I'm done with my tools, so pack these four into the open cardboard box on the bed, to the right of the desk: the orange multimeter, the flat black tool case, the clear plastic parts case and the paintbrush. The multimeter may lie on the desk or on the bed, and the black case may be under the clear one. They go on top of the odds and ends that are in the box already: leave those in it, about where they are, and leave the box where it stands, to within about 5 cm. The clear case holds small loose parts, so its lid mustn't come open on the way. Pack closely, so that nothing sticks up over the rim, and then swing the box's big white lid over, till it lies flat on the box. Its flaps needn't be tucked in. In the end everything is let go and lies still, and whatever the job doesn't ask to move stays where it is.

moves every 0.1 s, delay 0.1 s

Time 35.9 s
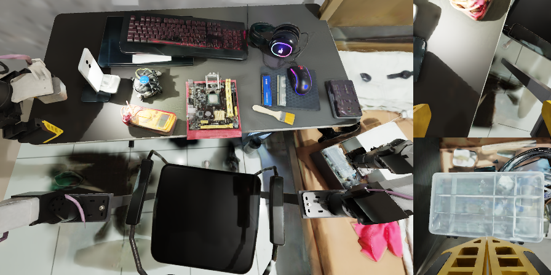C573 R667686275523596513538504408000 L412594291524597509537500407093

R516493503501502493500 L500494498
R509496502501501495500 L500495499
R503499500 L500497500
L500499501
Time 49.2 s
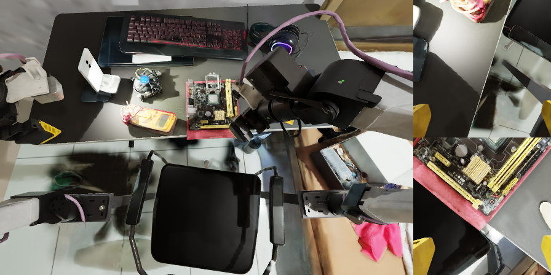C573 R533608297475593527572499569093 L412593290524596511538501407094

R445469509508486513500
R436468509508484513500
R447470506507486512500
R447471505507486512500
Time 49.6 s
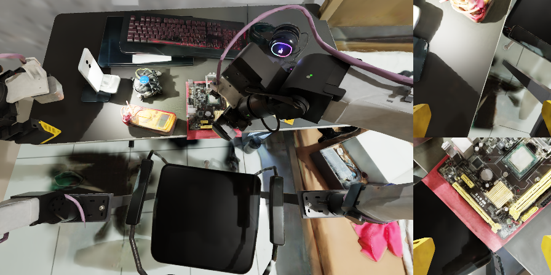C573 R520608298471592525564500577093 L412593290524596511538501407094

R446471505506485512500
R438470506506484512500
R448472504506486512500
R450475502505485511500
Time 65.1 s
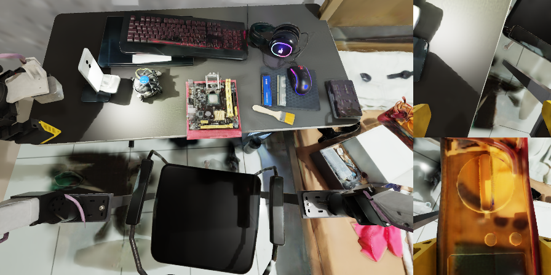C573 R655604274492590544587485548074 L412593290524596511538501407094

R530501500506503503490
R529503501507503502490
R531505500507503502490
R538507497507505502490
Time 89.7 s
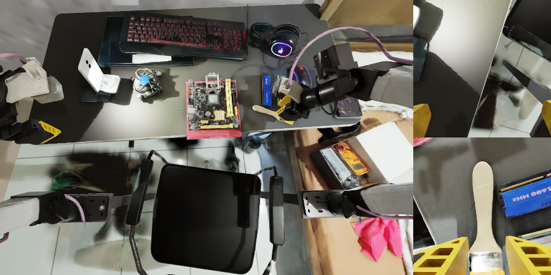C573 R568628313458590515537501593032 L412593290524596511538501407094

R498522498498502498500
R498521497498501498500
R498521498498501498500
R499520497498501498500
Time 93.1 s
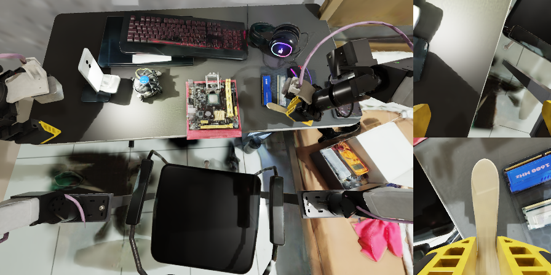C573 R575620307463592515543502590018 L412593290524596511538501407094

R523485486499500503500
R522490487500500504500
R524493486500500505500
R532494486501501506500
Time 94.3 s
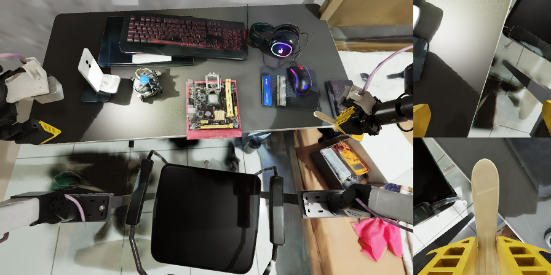C573 R609618294467593514560510579017 L412593290524596511538501407094

R522494493503500504500
R521495495503499504500
R526493496504499504500
R536493495504502503500
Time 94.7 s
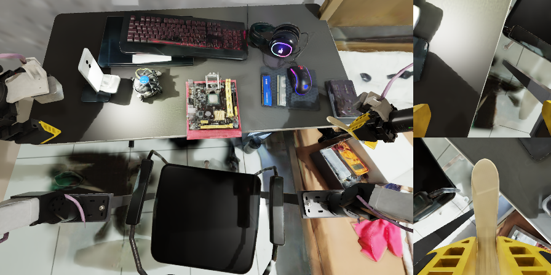C573 R617619290467593514564512576017 L412593290524596511538501407094

R528492499505500503500
R527493498504499502500
R530493497504499502500
R538494494503502501500
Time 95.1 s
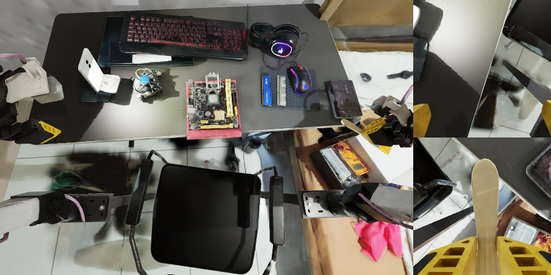C573 R629619286466593515569514571017 L412593290524596511538501407094

R530494496503501501500
R529496496503500501500
R531498495502501501500
R538501493502503501500
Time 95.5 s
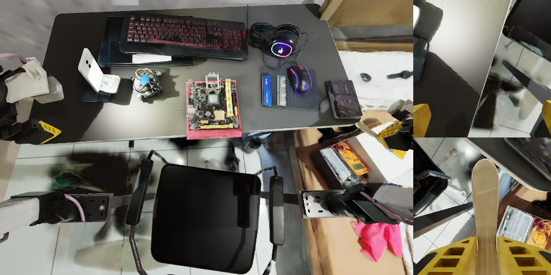C573 R640620283466593516573515567017 L412593290524596511538501407094

R531500495502502500500
R528505496502502500500
R528511497502503501500
R534517496502505501500
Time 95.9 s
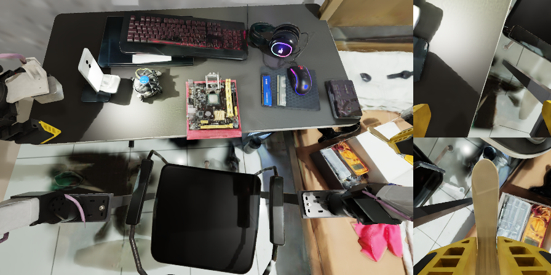C573 R650623279467593515577518561017 L412593290524596511538501407094

R530513499503504499500
R527517502503504498500
R525523504504504498500
R527532504503506498500
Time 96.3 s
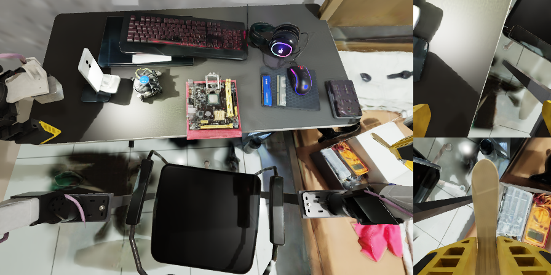C573 R657630276466593515581521555017 L412593290524596511538501407094

R523526504503505498500
R520527505503506498500
R516531505503506498500
R514540504502508499500
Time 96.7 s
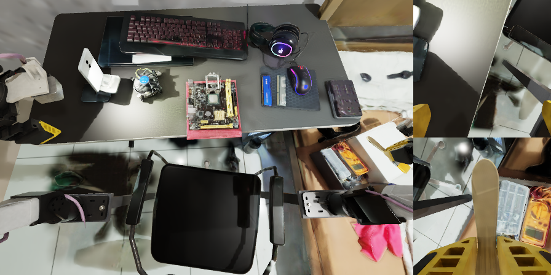C573 R662639276467593515583521551017 L412593290524596511538501407094

R510533503502506500500
R511533504502507500500
R513534505503507499500
R513541504502508499500
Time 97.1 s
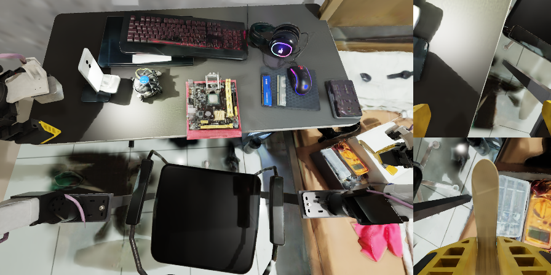C573 R664651275468593515586522546017 L412593290524596511538501407094

R510533504502507500500
R510533504502507499500
R512535505503507499500
R513542504503508499500
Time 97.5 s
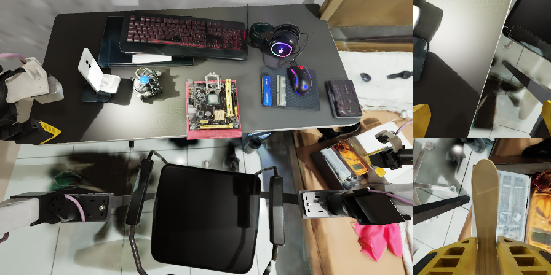C573 R666662275468594515589523540017 L412593290524596511538501407094

R511533504503506500500
R514532506503506499500
R517532509504505497500
R516530509504504497500
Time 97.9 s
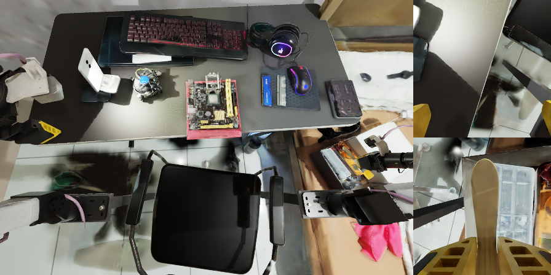C573 R667674274467593515590526534017 L412593290524596511538501407094

R511535506504503498500
R511535506504503499500
R512530507504502498500
R511528507504502498500
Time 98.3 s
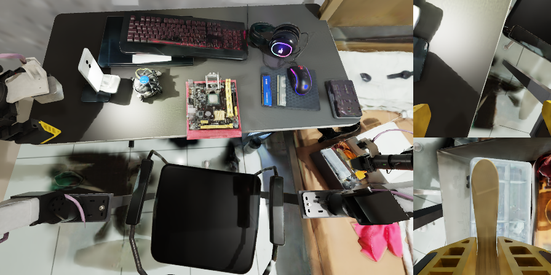C573 R668686274468593516591526532017 L412593290524596511538501407094

R510523508504501498500
R510521508504501498500
R508519507504501499500
R506515506504501500500
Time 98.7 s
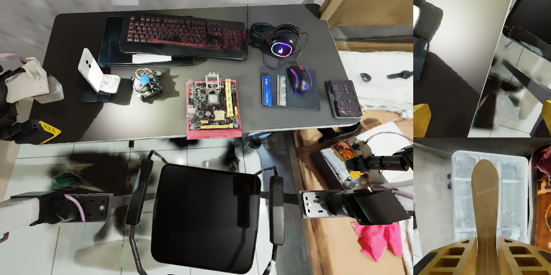C573 R669693274470594516592524531017 L412593290524596511538501407094

R506513506504501500500
R505508506504500500500
R504508506504501500500
R504508506504500500500
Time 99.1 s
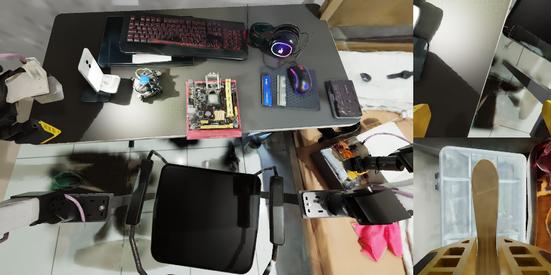C573 R670697274470594516592524531017 L412593290524596511538501407094

R504510506504500500500
R504511506504500501500
R503508505504501501500
R503505505504501500500
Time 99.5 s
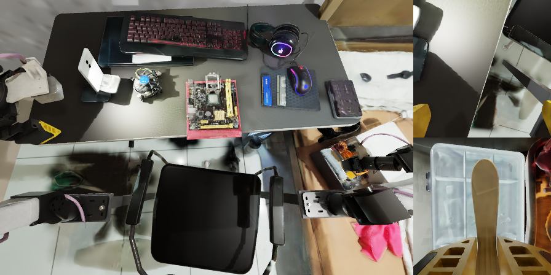C573 R671699275470594516592524531017 L412593290524596511538501407094

R501503505504501501500
R500502504503500501500
R499502504503500501500
R499502504503500502500
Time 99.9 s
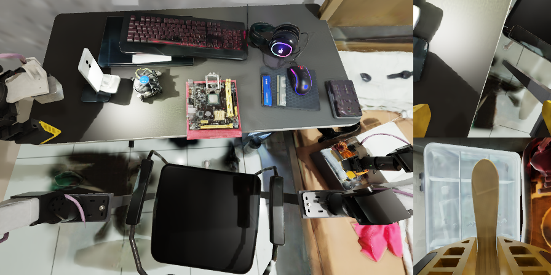C573 R672700275471594517592523531017 L412593290524596511538501407094

R499502504503500501500
R499501503503501501500
R497500502503501502500
R497500501
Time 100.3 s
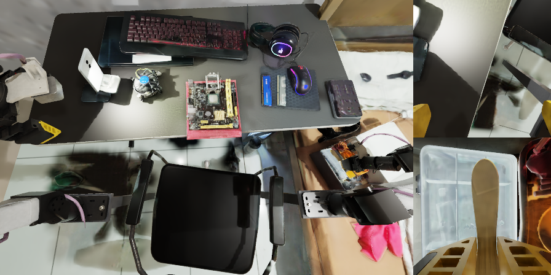C573 R672700276471594518592522531017 L412593290524596511538501407094

R497500501
R498500501
R498501500
R498501500
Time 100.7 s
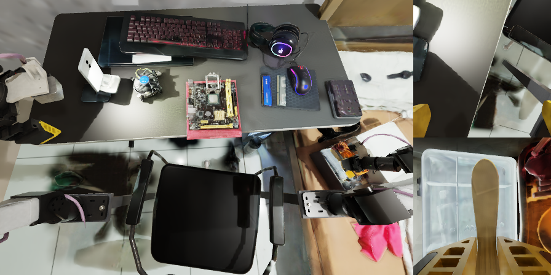C573 R672700276470593520592523531017 L412593290524596511538501407094

hold
hold
R499500499499499500514
R499500499499499500512
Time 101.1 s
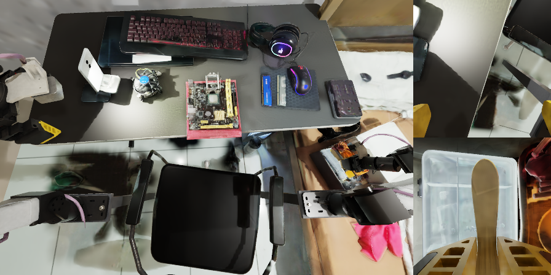C573 R672700276470593520592523531017 L412593290524596511538501407094

R499500499499499500507
R501498499
R501498499
R501499499
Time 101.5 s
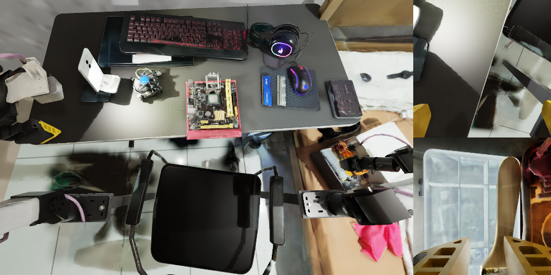C573 R671701276470593520592523531029 L412593290524596511538501407094

R503486498
R504473497
R504453498
R507436500500500498500
R511424505503502494510
R509421507505504493510
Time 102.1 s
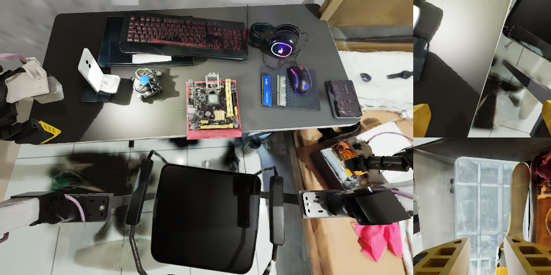C573 R669692275467592519591527531029 L412593290524596511538501407094

R502422508506506494517
R499425510507508495511
R497425512508509496517
R496424513509509496511
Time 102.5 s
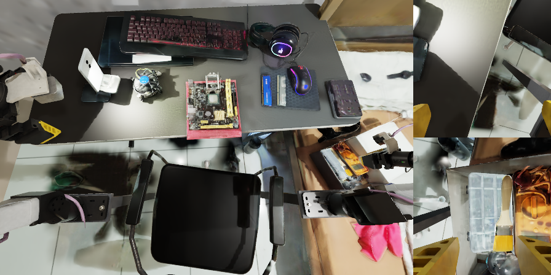C573 R671667277475594525594517530051 L412593290524596511538501407094

R496423513509509496516
R494424514509509496511
R490425515509509497516
R486426516510509497511
